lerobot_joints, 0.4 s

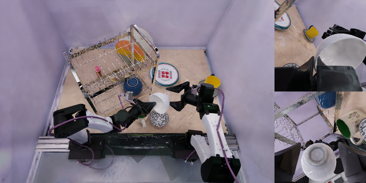R joints -6 46 35 -30 -50 73, 215 -173 216, 56 72 -42, -48 -13 -87, 87. L joints -73 90 26 69 -29 -52, 179 -80 205, 72 -69 9, -45 -36 82, 7. Camera -172 8 955, 49 0 -87, 0 -100 0
{"right_j1.pos": -5.8, "right_j2.pos": 46.0, "right_j3.pos": 34.8, "right_j4.pos": -29.5, "right_j5.pos": -50.0, "right_j6.pos": 73.4, "right_grip.pos": 99, "left_j1.pos": -72.9, "left_j2.pos": 89.5, "left_j3.pos": 26.4, "left_j4.pos": 69.1, "left_j5.pos": -28.8, "left_j6.pos": -52.5, "left_grip.pos": 8}

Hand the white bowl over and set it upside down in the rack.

{"right_j1.pos": 0.3, "right_j2.pos": 42.6, "right_j3.pos": 34.7, "right_j4.pos": -28.6, "right_j5.pos": -44.9, "right_j6.pos": 78.2, "right_grip.pos": 100, "left_j1.pos": -72.7, "left_j2.pos": 89.5, "left_j3.pos": 26.3, "left_j4.pos": 68.8, "left_j5.pos": -28.3, "left_j6.pos": -52.6, "left_grip.pos": 0}
